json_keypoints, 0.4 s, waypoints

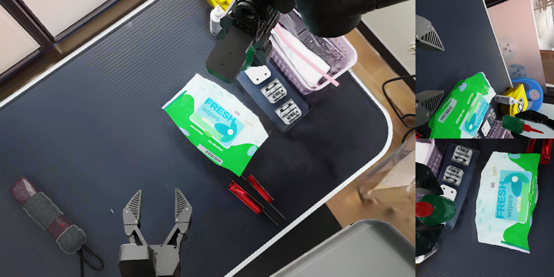R 427 -192 152, 0 0 -100, 90 45 0, 45. L 280 88 137, 71 -41 -57, -50 -86 0, 61. Camera 196 35 960, 15 -10 -98, -54 -84 0
{"right": {"points": [425.9, -191.7, 272.1, 397.2, -206.4, 151.9, 455.8, -177.3, 152.2]}, "left": {"points": [195.2, 137.1, 205.8, 259.7, 52.5, 137.1, 300.6, 122.7, 137.0]}}

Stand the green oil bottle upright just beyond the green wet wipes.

{"right": {"points": [477.4, -163.2, 259.9, 451.5, -174.9, 139.7, 505.1, -151.9, 140.0]}, "left": {"points": [195.2, 137.2, 205.7, 259.5, 52.1, 137.0, 300.8, 123.0, 137.0]}}
